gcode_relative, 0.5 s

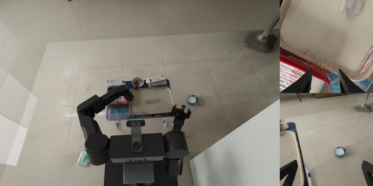R 388 -371 86, 88 -38 -30, -40 -92 0, 99. L 497 53 88, 12 -27 -96, -88 -48 3, 40. Camera -197 -27 1294, 52 0 -85, -4 -100 -2

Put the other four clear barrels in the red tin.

T2 G91 G1 X1.9 Y-59.4 Z-6.1 A0.2 B0.2 C-5.7 S49.2
